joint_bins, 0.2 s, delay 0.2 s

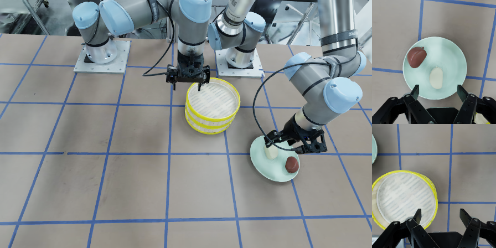R joints 127 -79 101 -113 -91 37, 363 60 181, 0 0 -100, 1 -100 0, 88. L joints -72 -107 -111 -51 90 13, 544 411 84, 0 0 -100, 10 -100 0, 88. Camera 815 16 708, -50 6 -87, 2 100 6

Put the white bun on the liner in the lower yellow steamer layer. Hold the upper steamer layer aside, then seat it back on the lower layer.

128 128 128 128 128 128 255 128 128 128 128 128 128 255
